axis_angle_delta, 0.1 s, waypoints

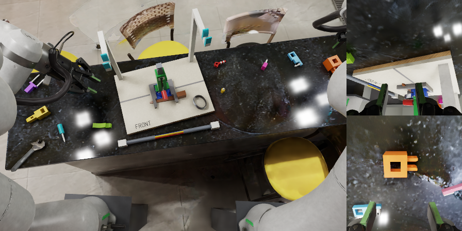R 607 -599 117, -1 2 -100, -93 -37 1, 68. L 463 323 95, -12 -63 -77, 99 -12 -6, 36. Camera 75 5 917, 32 2 -95, 4 -100 -1

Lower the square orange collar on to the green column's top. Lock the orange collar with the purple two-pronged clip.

right position: 2.2 -2.2 -2.7; rotation: -0.57 -0.78 0.25 0.7; gripper: 6.8
left position: 0.4 1.3 -0.6; rotation: 0.03 -0.47 -0.88 6.9; gripper: 3.6
